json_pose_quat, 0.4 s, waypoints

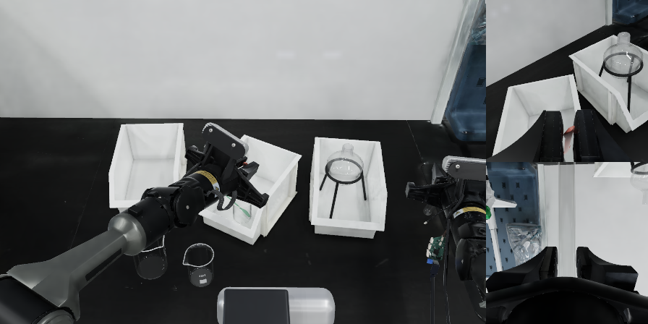R 456 -347 253, 99 -10 -14, 10 99 -1, 17. L 472 6 249, 80 -50 -34, -58 -80 -18, 6. Camera -193 -2 843, 75 1 -66, 2 -100 0
{"right": {"position": [0.456, -0.347, 0.253], "rotation": [0.656, 0.037, 0.753, -0.036], "gripper": 0.017}, "left": {"position": [0.472, 0.006, 0.249], "rotation": [0.105, 0.762, -0.302, 0.564], "gripper": 0.006}}

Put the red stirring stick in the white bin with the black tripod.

{"right": {"rotation": [0.656, 0.036, 0.753, -0.036], "gripper": 0.000}, "left": {"position": [0.466, -0.050, 0.255], "rotation": [0.106, 0.721, -0.367, 0.578], "gripper": 0.000}}
